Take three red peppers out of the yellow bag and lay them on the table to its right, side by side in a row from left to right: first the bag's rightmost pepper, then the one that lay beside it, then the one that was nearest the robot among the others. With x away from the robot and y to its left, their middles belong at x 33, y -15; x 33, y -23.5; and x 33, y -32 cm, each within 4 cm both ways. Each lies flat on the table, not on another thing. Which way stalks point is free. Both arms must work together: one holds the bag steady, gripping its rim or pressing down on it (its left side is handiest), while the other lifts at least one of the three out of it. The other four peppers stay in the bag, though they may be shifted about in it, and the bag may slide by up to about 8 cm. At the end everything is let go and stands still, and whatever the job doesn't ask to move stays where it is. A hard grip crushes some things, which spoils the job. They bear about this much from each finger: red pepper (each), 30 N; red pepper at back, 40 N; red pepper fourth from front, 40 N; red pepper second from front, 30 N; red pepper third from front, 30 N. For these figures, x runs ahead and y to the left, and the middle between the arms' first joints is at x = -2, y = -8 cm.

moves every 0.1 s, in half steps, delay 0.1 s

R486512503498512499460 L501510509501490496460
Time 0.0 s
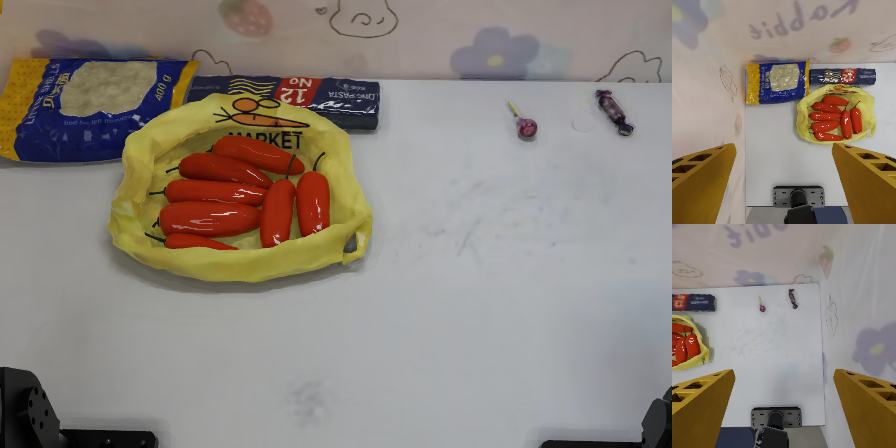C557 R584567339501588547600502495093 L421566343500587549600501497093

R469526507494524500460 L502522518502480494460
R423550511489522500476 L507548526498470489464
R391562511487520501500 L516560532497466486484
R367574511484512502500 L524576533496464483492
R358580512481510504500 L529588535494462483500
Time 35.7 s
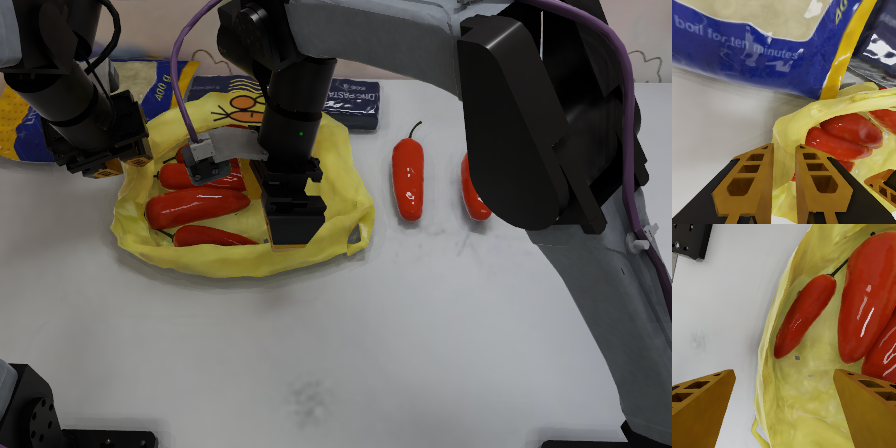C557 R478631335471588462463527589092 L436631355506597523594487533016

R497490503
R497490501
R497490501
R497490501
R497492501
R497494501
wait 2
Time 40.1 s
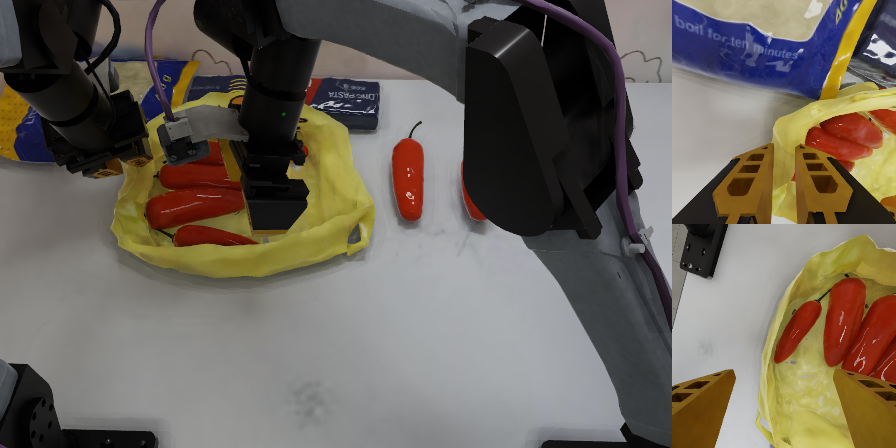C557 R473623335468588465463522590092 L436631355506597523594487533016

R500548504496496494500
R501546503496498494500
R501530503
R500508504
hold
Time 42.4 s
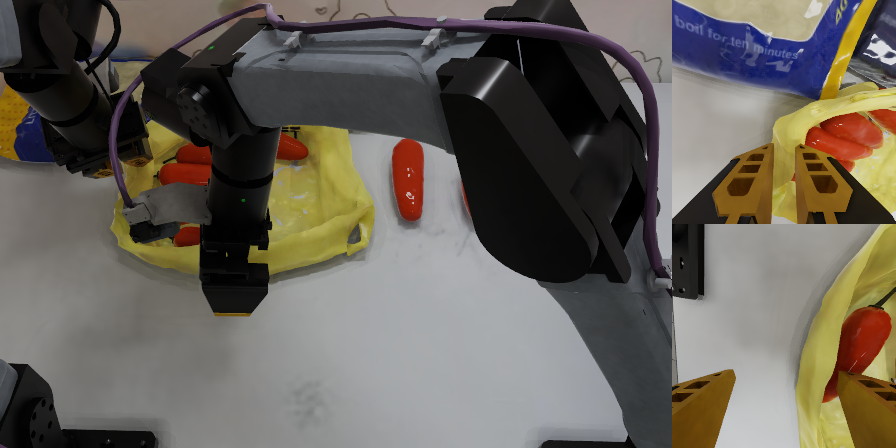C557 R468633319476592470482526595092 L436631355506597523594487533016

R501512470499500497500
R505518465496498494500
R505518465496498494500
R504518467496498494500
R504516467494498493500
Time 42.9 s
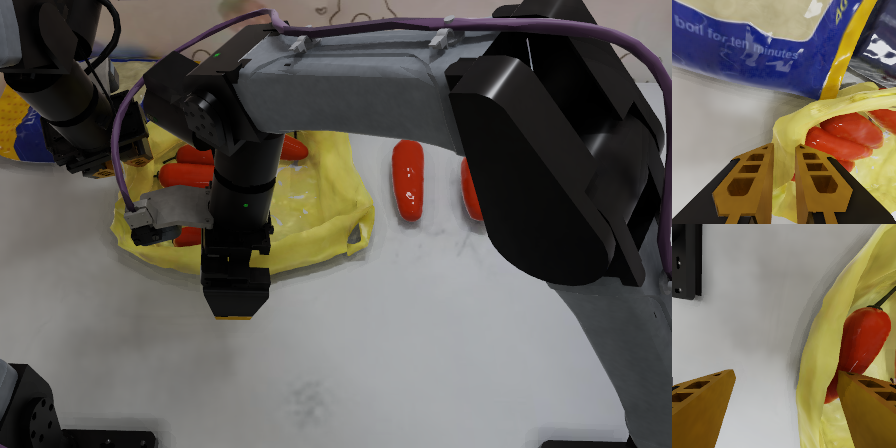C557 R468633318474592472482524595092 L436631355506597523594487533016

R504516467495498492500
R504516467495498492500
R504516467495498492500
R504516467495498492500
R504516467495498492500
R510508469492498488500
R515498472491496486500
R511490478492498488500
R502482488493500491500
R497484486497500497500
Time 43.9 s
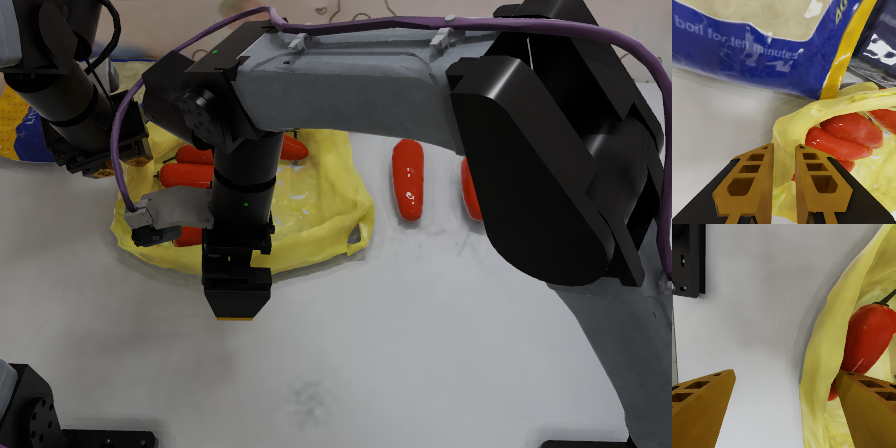C557 R469632318476593471482526595092 L436631355506597523594487533016

R496486481
R500492478
R500494478
R500494478
R500494478
R500494478
R499494480
R500492483
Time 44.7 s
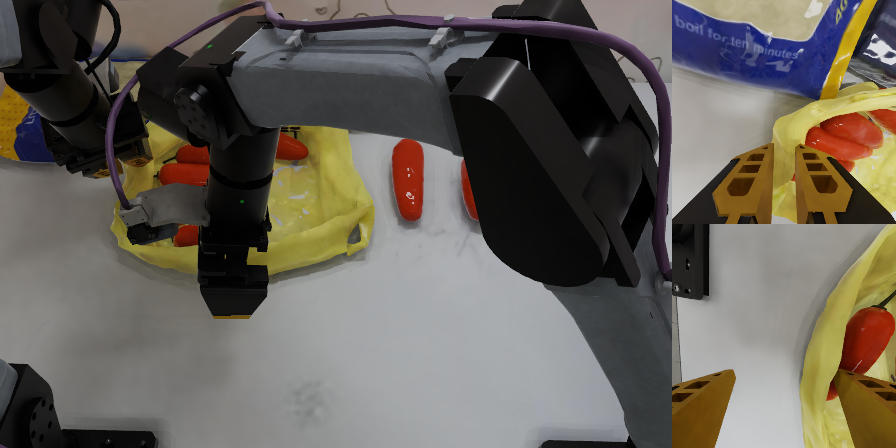C557 R468632317476593470482526595092 L436631355506597523594487533016

R502492490
R504492495
R503492497
R503492499
R500490500
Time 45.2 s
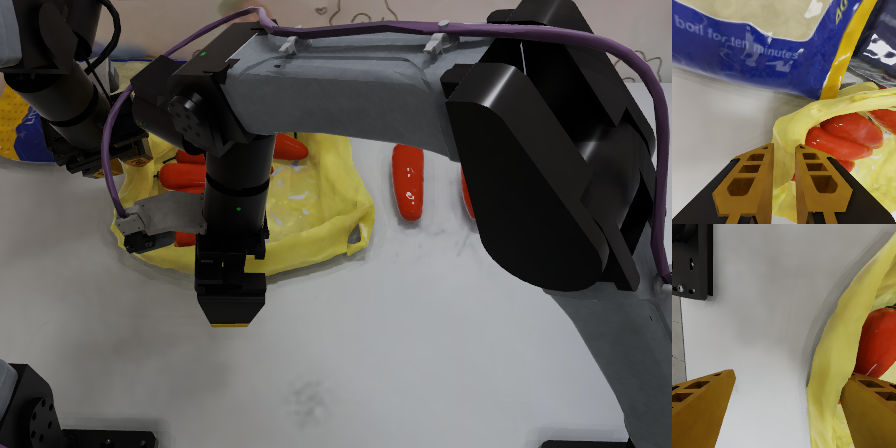C557 R469632315478593469483527595092 L436631355506597523594487533016

R499490502
R499490502
R497490501
R497492501
R499496502
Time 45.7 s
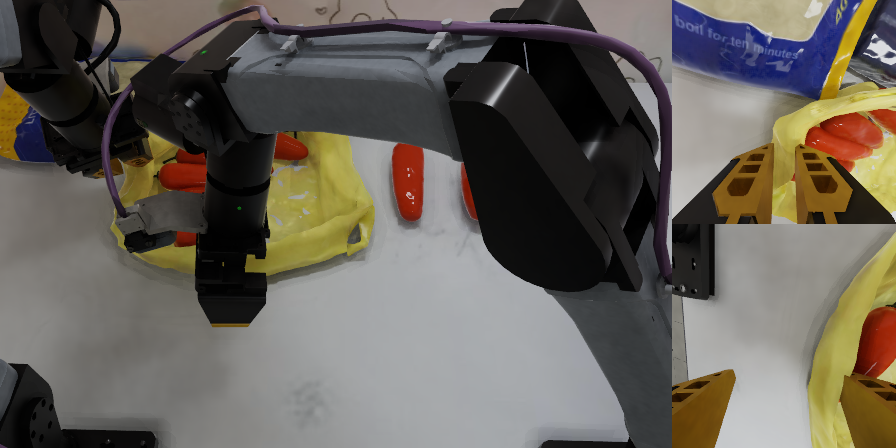C557 R469631315478593469483527595092 L436631355506597523594487533015

hold
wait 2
R495510502501500503500
R490518503502500505500
R488524504504500506500
R485524505506500507500
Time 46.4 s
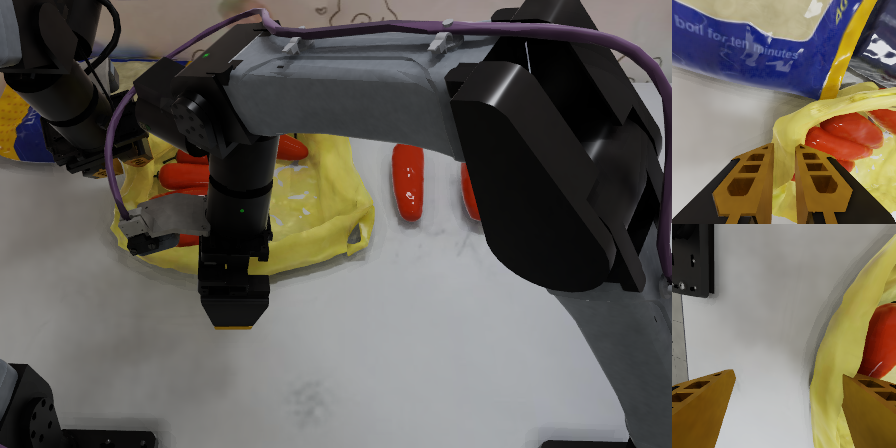C557 R470632315479593469483528595092 L436631355506597523594487533015

R483522511508500507500
R482522514512502507500
R482520519517504506500
R484520526521504506500
R483520528524506505500
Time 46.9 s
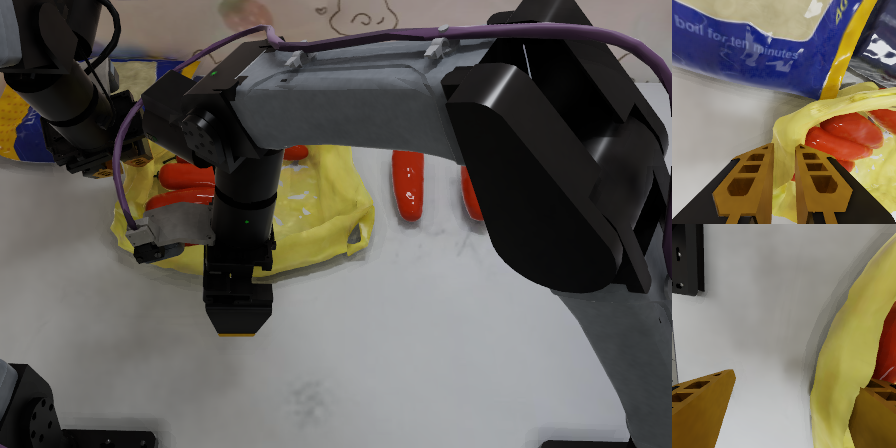C557 R470635315477593471483526595092 L436631355506597523594487533015

R483520532524506505500
R486520531525506503500
R486520531526506504500
R490520531525506501500
R493520529522506500500
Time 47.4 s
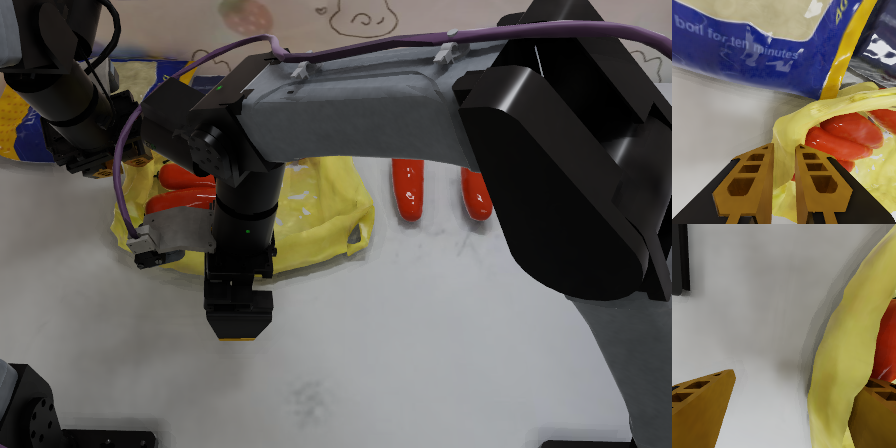C557 R469636315475594478484518597092 L436631355505597523594487533015

R503514527514504497500
R512506520509502493500
R521482512501496492500
R526460506494490493500
R525446518489478502500
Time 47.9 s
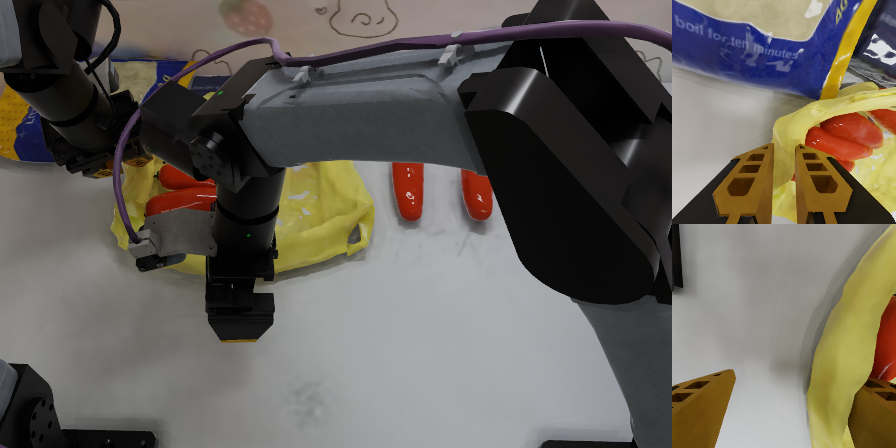C557 R471636315477595480484517597092 L436631355505597523594487533015

R519438535484468513500
R517456556479464520500
R517482562477462521500
R510520575480472514500
R505550581484482507500
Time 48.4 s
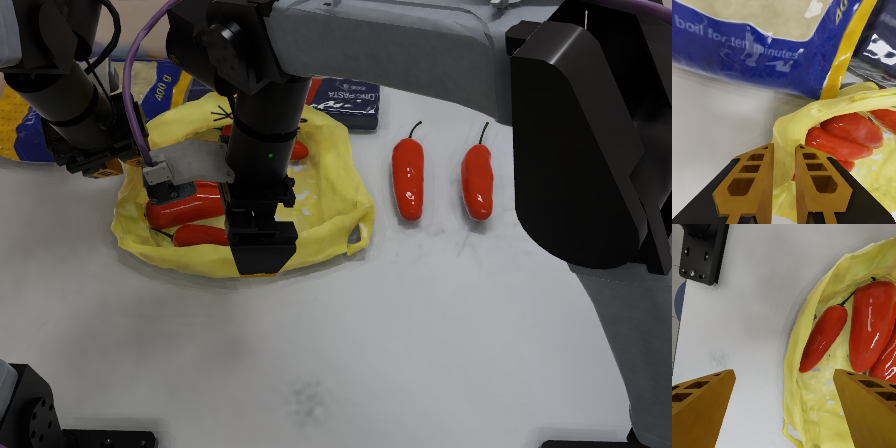C557 R473623326470591471469519593092 L436631355505597523594487533015

R501550552487490501500
R502538522489492500500
R503528497490492498500
R500526496492494499500
R499528497494496498500
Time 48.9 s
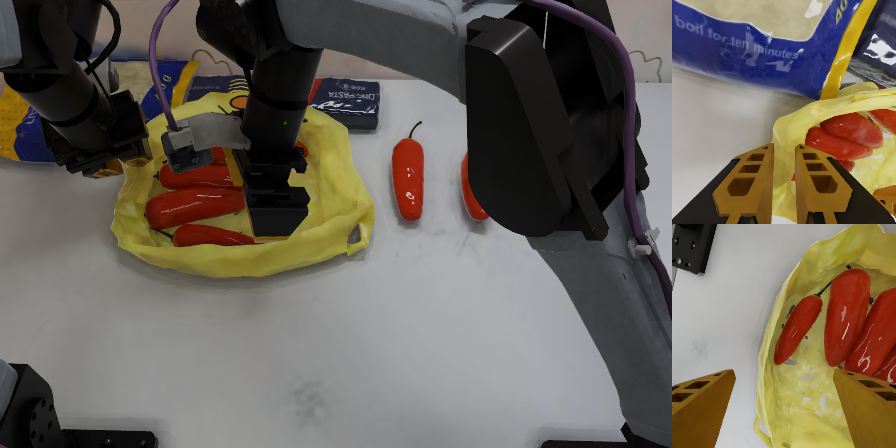C557 R474626335469589467465522591092 L436631355505597523594487533015

R498528499494496498500
R498526499494496498500
R500522500
R501512498
hold
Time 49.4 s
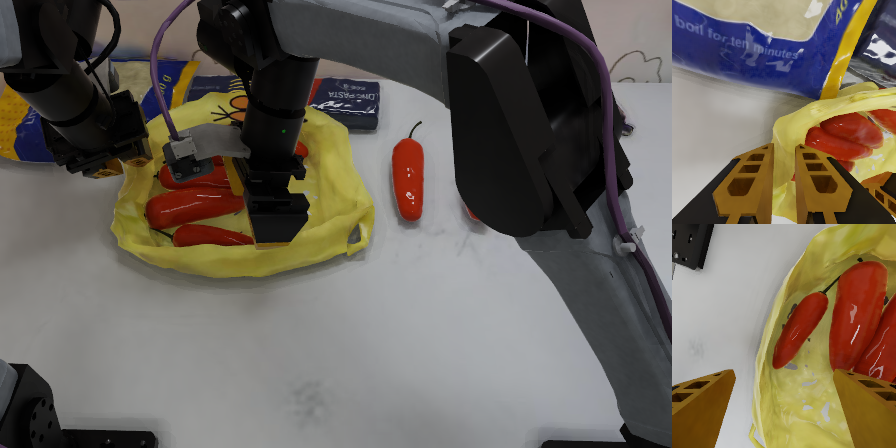C557 R473629335470588464463524590092 L436631355505597523594487533015

R497496501
R499496502
hold
hold
hold
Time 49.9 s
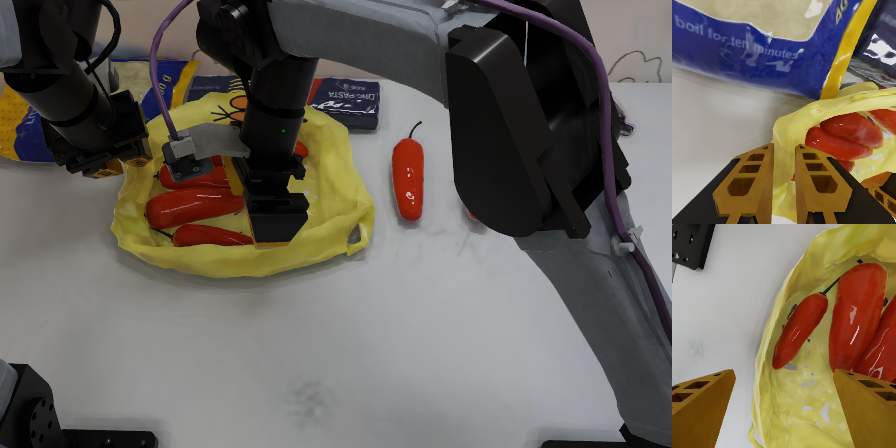C557 R473629335470588464462524589092 L436631355505597523594487533015

R492500488501516492500
R482498476502532484500
R475496454502538477500
R467484440507536477500
R461468440514528486500
R459458450517524494500
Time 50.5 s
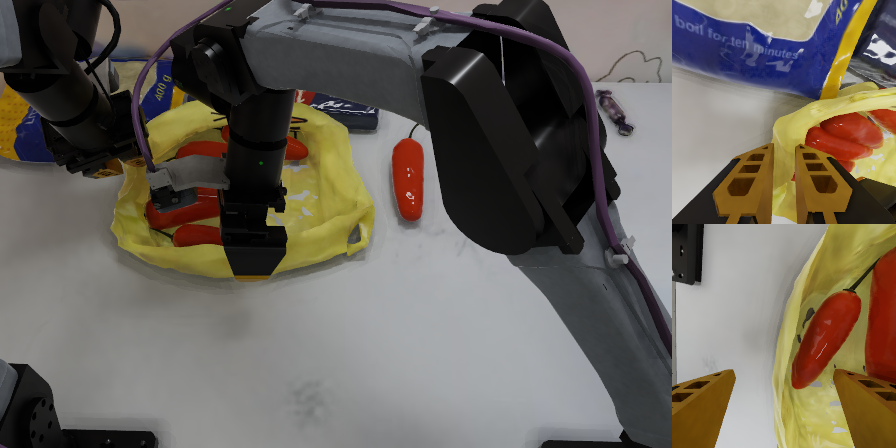C557 R470633325478590462478533592092 L436631355505597523594487533015

R468466466518514503500
R476482480516508508500
R492494486512504507500
R504500484509502504500
R504494484508500501500
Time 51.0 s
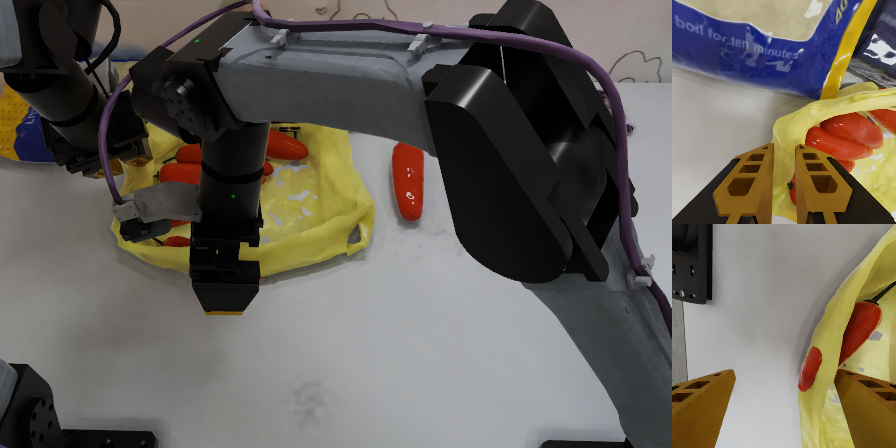C557 R467632318477591467482530594092 L436631355505597523594487533015

R503492486507500498500
R502490488505502498500
R502490488
R502490488
R502490488
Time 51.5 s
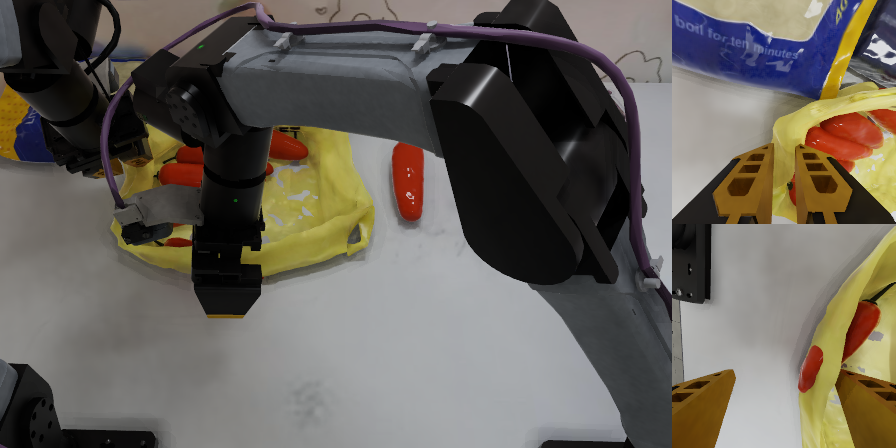C557 R467632317477592468482528594092 L436631355505597523594487533015

R502490488
R504492491
R502494494
R503496499
hold
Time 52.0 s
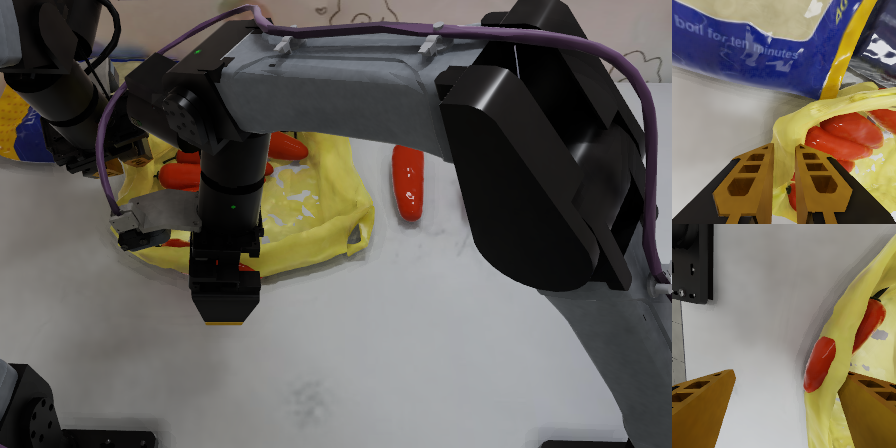C557 R467631316477592470483527595092 L436631355505597523594487533015

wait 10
R486484508496500511500
R475470514490502520500
R456458519486506535500
R439450526487510551500
R435450529487514557500
R440452528487514557500
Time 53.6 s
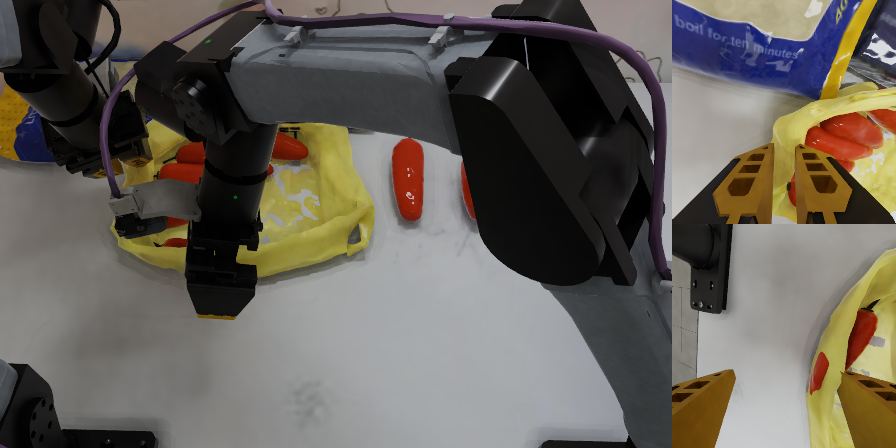C557 R465628316467587464482532593092 L436631355505597523594487533015

R446462522484514547500
R451472515483512538500
R443484510487506527500
R435492507492502516500
R434502509497498514500
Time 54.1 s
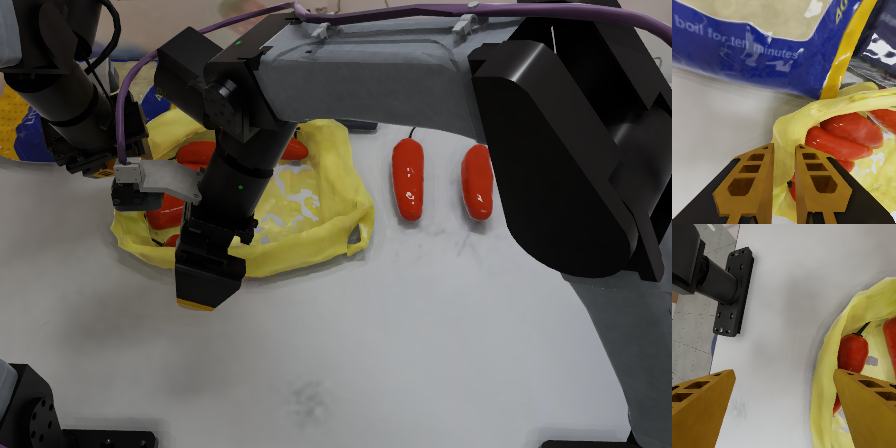C557 R460625316451577459484538591092 L436631355505597523594487533015

R440522507498498510500
R463540496496498505500
R472540500
R476532506
R477530510
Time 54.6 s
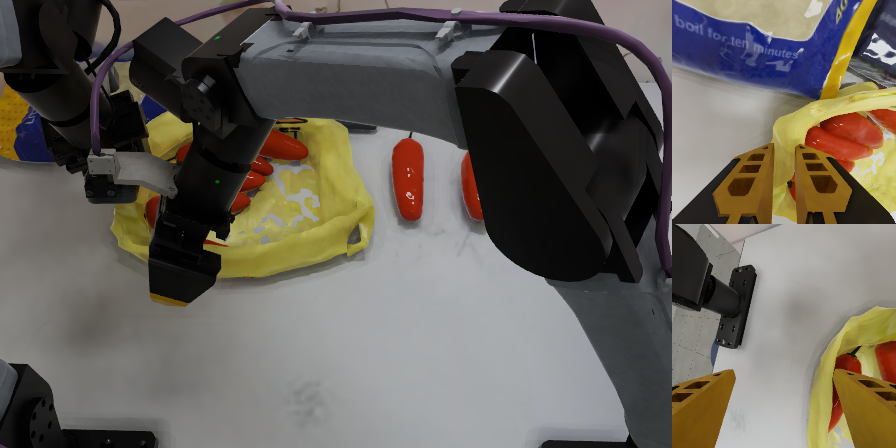C557 R454623316449575459482538591092 L436631355505597523594487533015

R477530510
R477530508
R480526507
R484512507
R487498506
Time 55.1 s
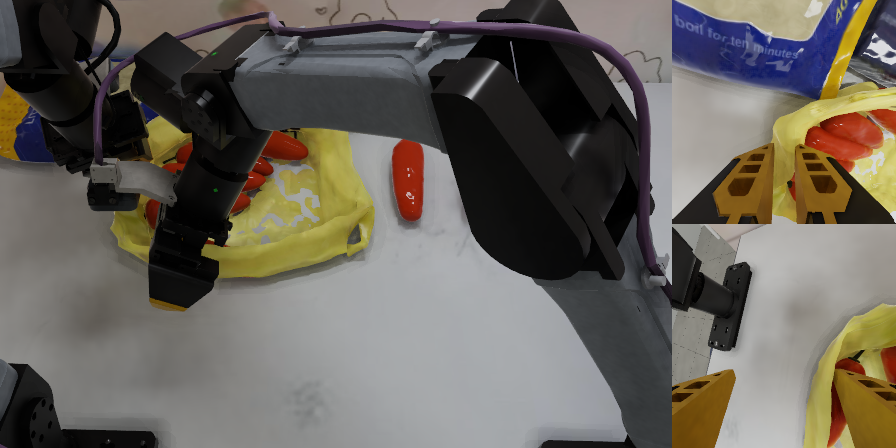C557 R453627317448574458482539590092 L436631355505597523594487533015

R492492503
R494492504
hold
hold
hold
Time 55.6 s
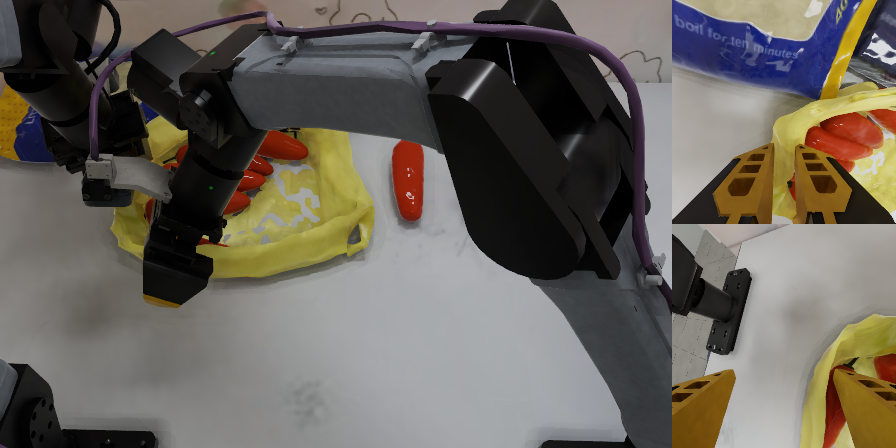C557 R451626317446573458481538591092 L436631355505597523594487533015

R503504497
R503504497
R503504497
R503504497
R503504497
R503504497
R503504497
R503504497
R503504497
R503504499
R503504499
R503508499502500501500
R501510498503500503500
R505518493
R500514494
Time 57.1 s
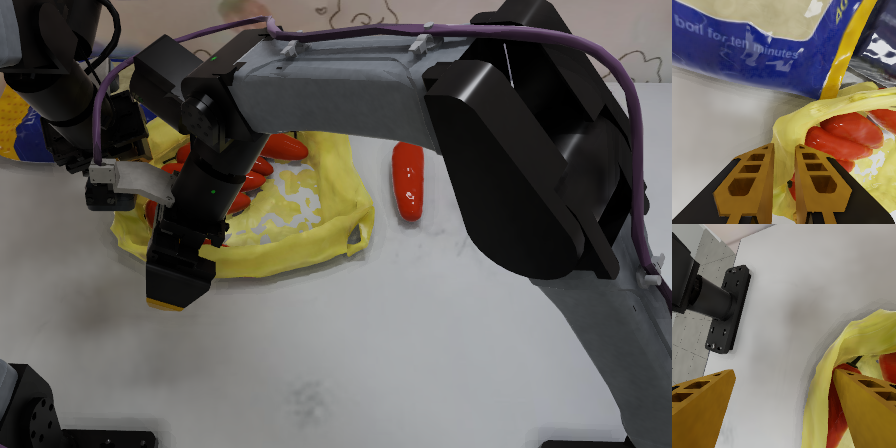C557 R452628317447573457481539590092 L436631355505597523594487533015

R500510494505500504500
R504508489503500503500
R504502489
R504502489
R504502491
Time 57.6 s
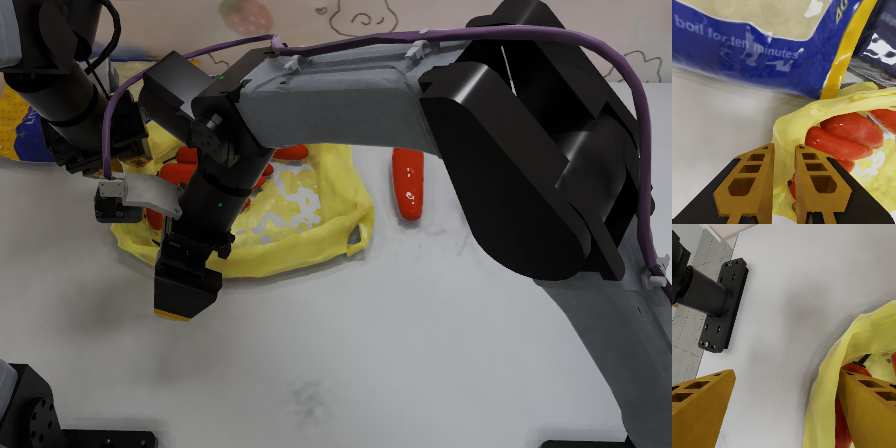C557 R453631316446573458481538591092 L436631355505597523594487533015

R504502489
R504502489
R506502490
R506502490
R506502490
R513502494500498496500
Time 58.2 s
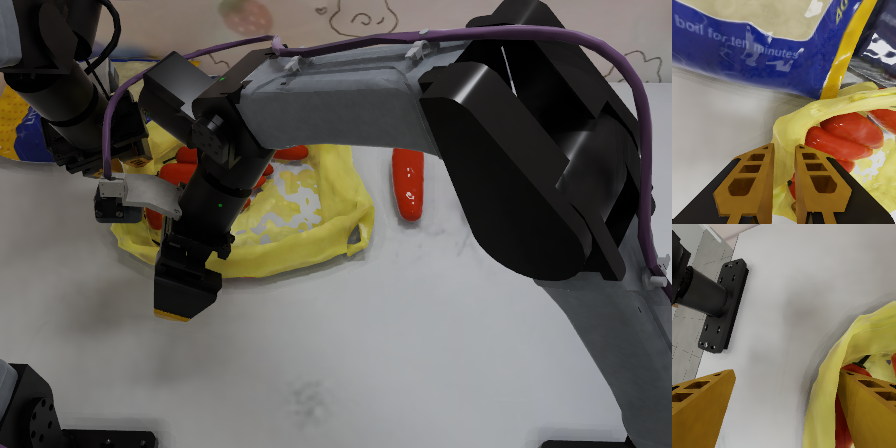C557 R452631316446573458480538591092 L436631355505597523594487533015

R518502498
R522502504
R526500510
R531500514
R535500516501498498500
R540502520
R543502521
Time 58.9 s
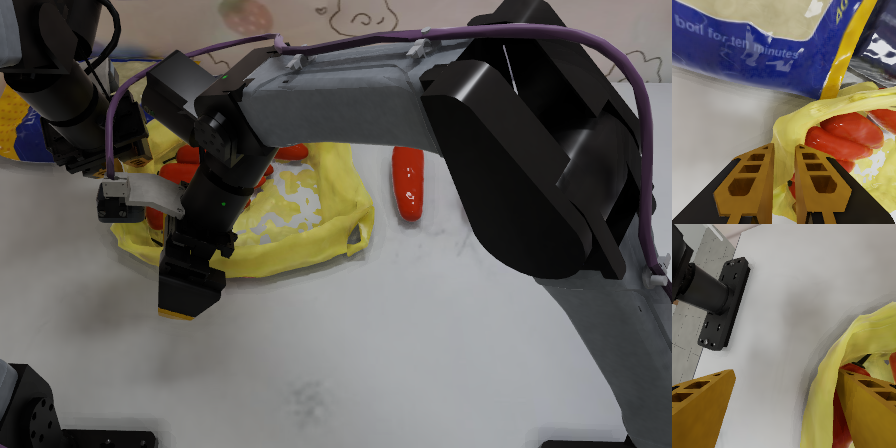C557 R453631316445572457478537590092 L436631355505597523594487533015

R547502522
R552504522498504493500
R555504525500506489500
R558506527501508487500
R553506525501508485500
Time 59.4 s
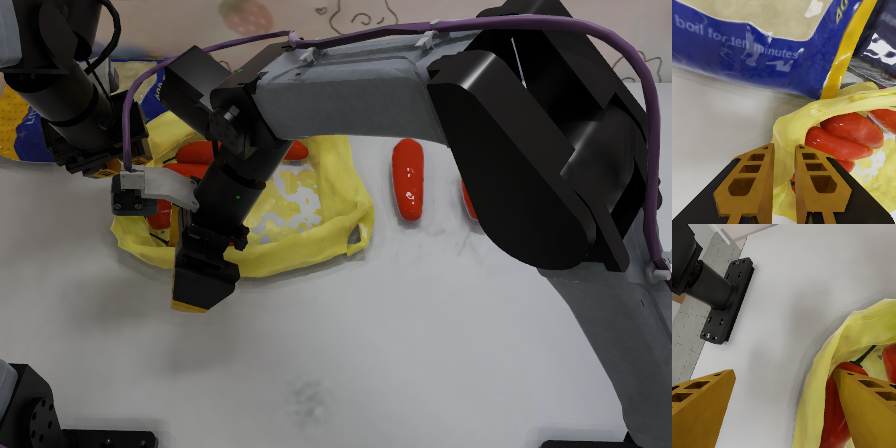C557 R455631318444569455474537589092 L436631355505597523594487533015

R550506521501508485500
R546508515499508485500
R542508512500508483500
R543508510500508483500
R543508510500508483500
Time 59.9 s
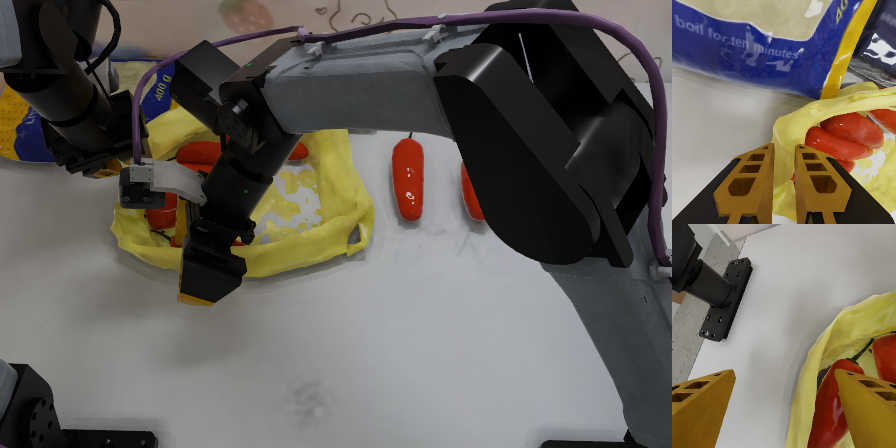C557 R457631320443569456474536590092 L436631355505597523594487533015

R539508509500508483500
R530510505499506485500
R520510499500502489500
R511510498501502492500
R507508498
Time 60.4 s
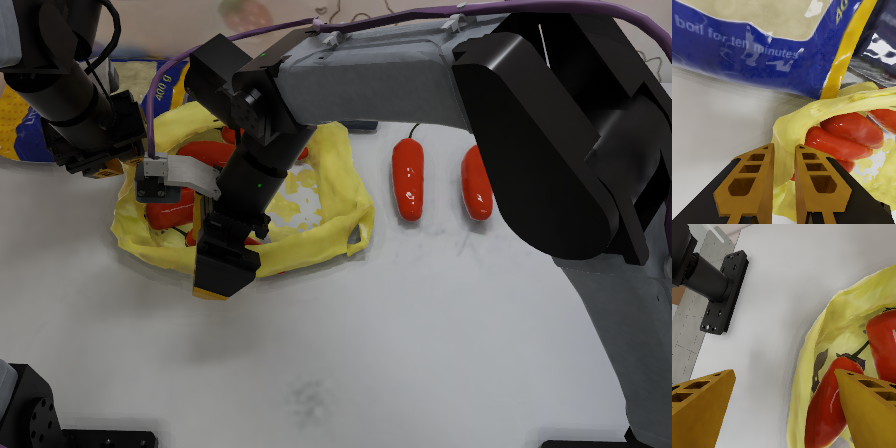C557 R461631321445572457479537590092 L436631355505597523594487533015

R505506498
R503506499
R503506499
R511506500499498497500
R521506502
R528506504
R534506507
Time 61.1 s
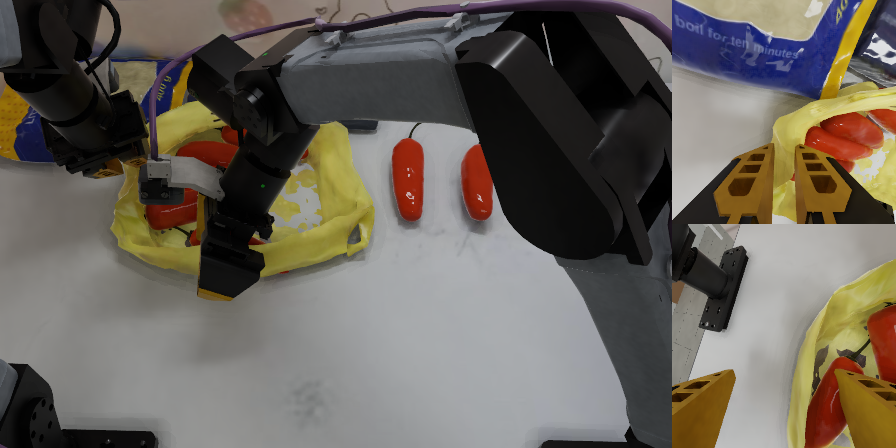C557 R462631321446573458478537591092 L436631355505597523594487533015

R533506509
R531506508
R529506507
R530506505
R529506507
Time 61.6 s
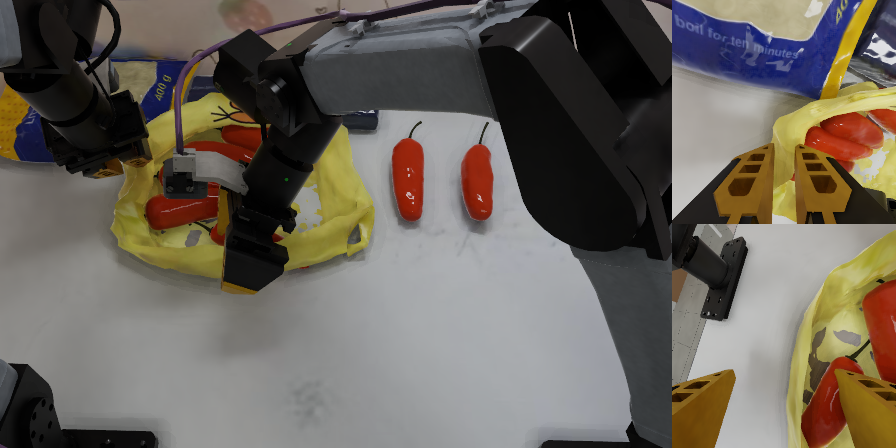C557 R468631323446573458479537591092 L436631355505597523594487533015

R529506507
R529506509
R527506508498502499500
R519506507
R511506504
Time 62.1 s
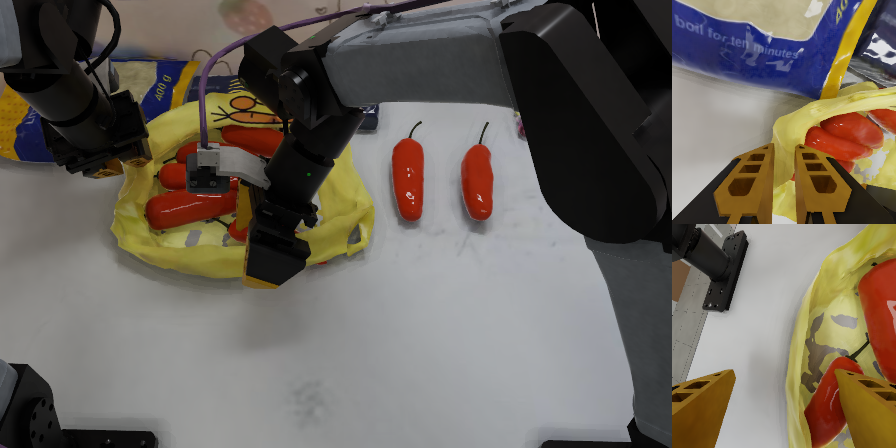C557 R473631324446573458479537590092 L436631355505597523594487533015

R504506501
R500506500
R500504500
R500504500
R500504500
R500504500
R509504504
R519504507498496499500
R523504513
R525506518
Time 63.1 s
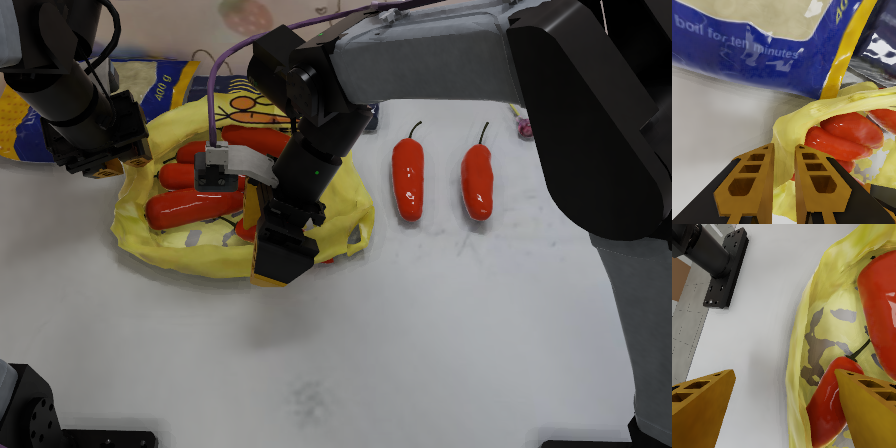C557 R475631325446573457479537590092 L436631355505597523594487533015

R522506521
R518506526
R513508528
R509510533
R500512539501500503500
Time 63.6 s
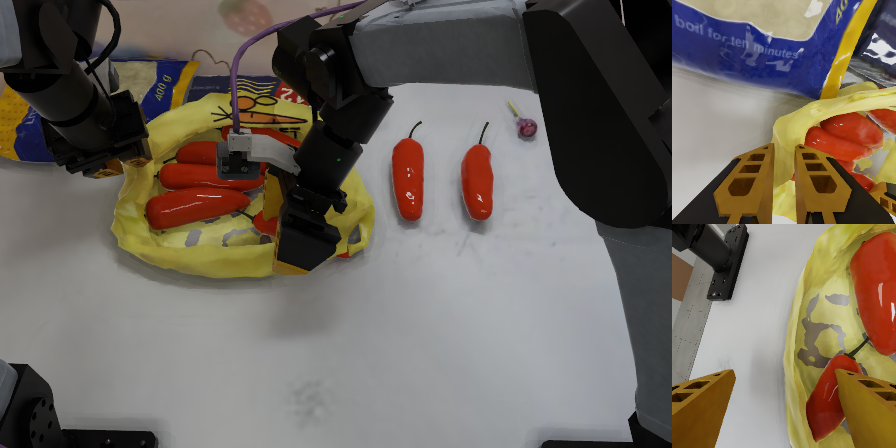C557 R481630328448573456480539590092 L436631355505597523594487533015

R491512539502500505500
R485512528502500505500
R480510518503498508500
R475506510503496510500
R474504507502496511500
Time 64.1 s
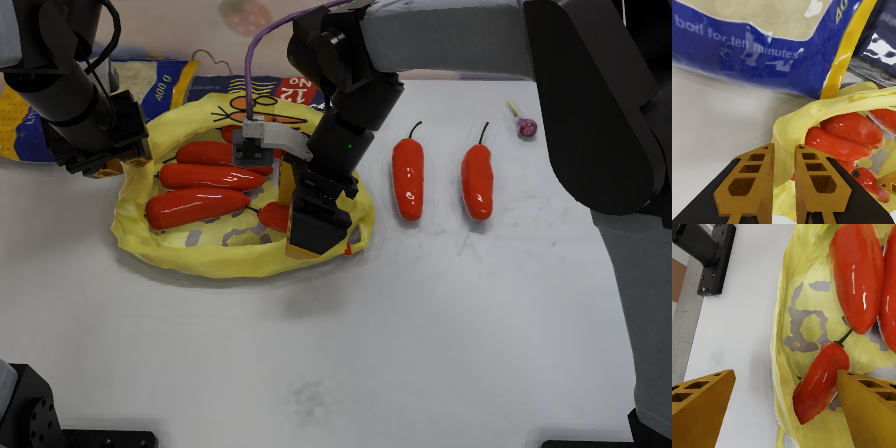C557 R484631333449575458484539591092 L436631355505597523594487533015

R472502506502496511500
R472502506502496511500
R472500506502496511500
R477500504500496511500
R480496503500496511500
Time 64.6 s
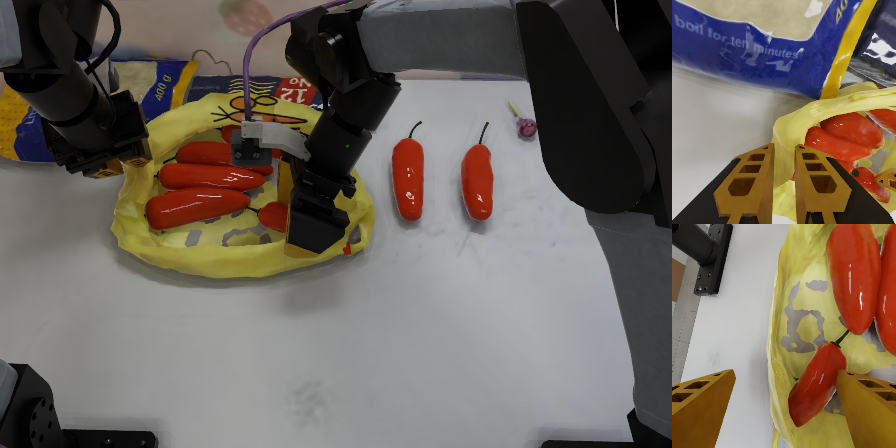C557 R483632334449575458484539591092 L436631355505597523594487533015

R482494502502496511500
R487494501503498510500
R489494500502498507500
R492494499
R494496498
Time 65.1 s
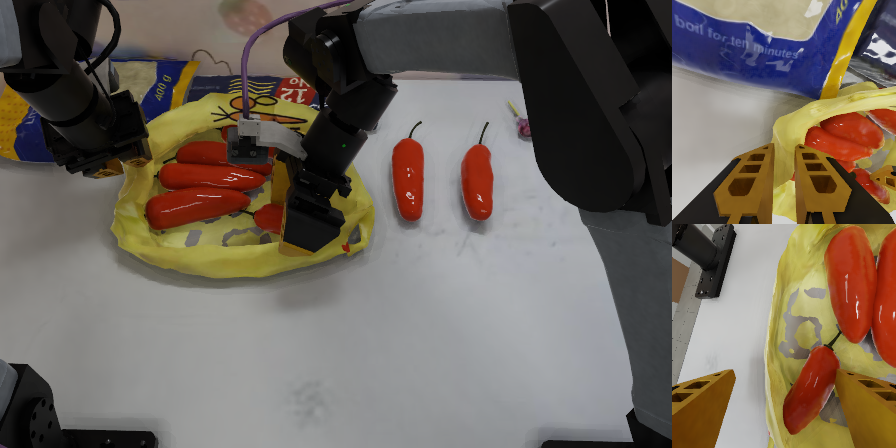C557 R481632334447573458481539590092 L436631355505597523594487533015

R496496499
R498496499
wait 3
R512492509502508488500
R523486518503514475500
R526488527504524461500
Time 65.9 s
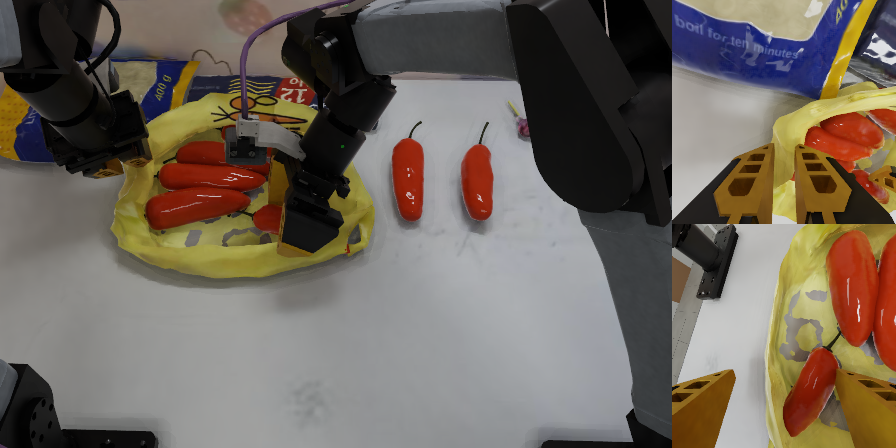C557 R481632334447573458481538590092 L436631355505597523594487533015

R527490530507532449500
R527496523506536445500
R531502514505536442500
R534502513503536441500
R537502516503536441500
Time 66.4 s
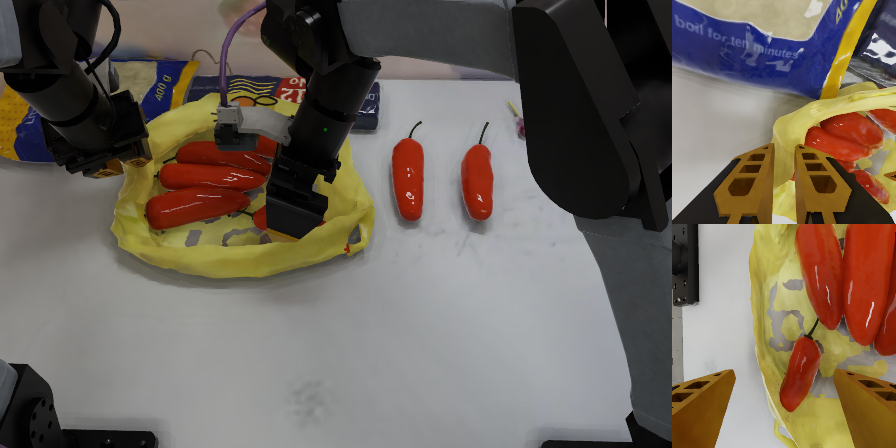C557 R482630338459585468502536593092 L436631355505597523594487533015

R536506518503536443500
R537510514503534443500
R522510515505526455500
R506504517506518468500
R508504512505512476500
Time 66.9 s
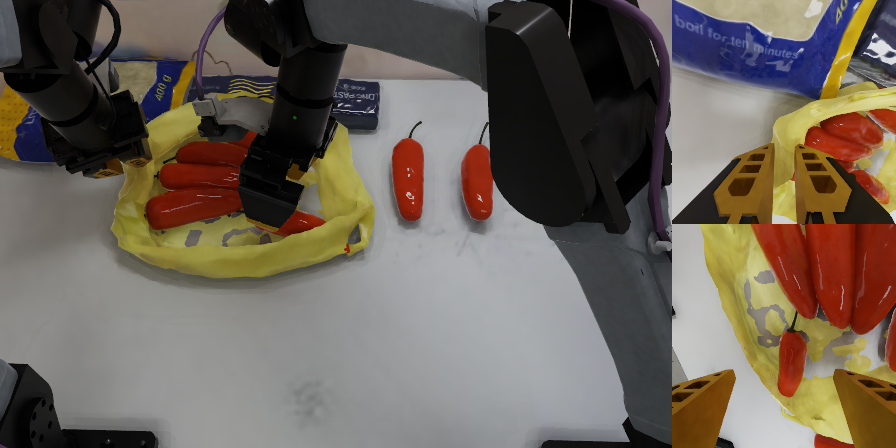C557 R481629342475594476523530593092 L436631355505597523594487533015

R518504509503510482500
R526506504502508484500
R526504506501508485500
R524504505501508485500
R524504505501506485500
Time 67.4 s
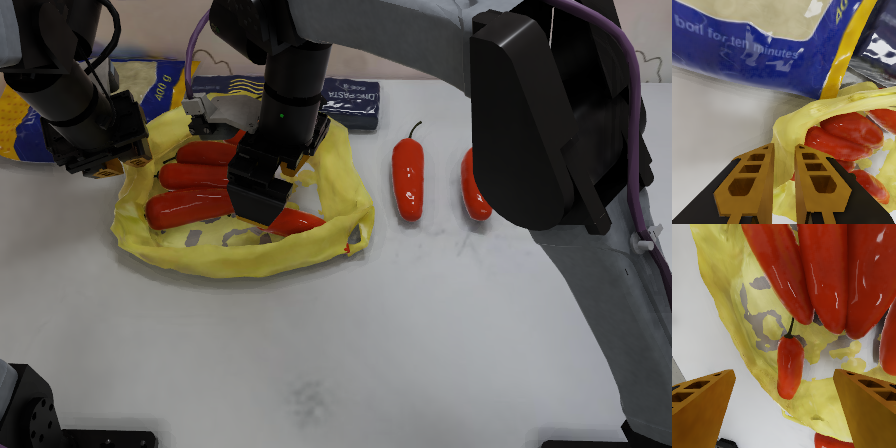C557 R480629342477595478526528592092 L436631355505597523594487533015

R519504505502506488500
R513502505501504492500
R507502505
R503500503
hold
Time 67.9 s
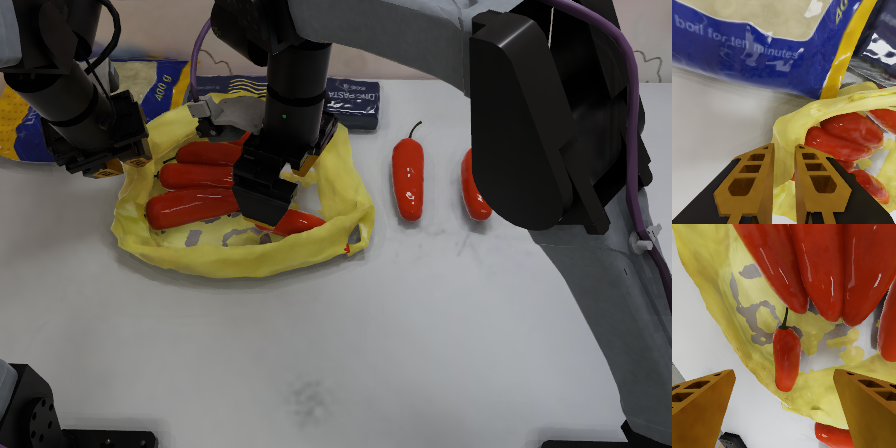C557 R482629343483596479530526592092 L436631355505597523594487533015

hold
hold
hold
R496500505501500503460
R493500506503502503460
R490510509504506506475
